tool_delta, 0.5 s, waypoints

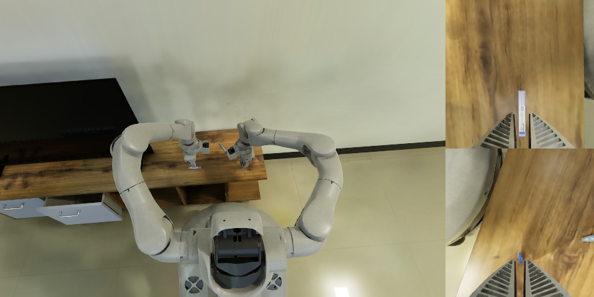R 86 1230 633, -1 100 -3, -43 2 90, 10. L -180 1223 635, 0 100 0, 3 0 -100, 17. Camera 1264, -2 86 52, 100 2 0

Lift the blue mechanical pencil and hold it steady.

R514565487492505567516 L500500496500500500499
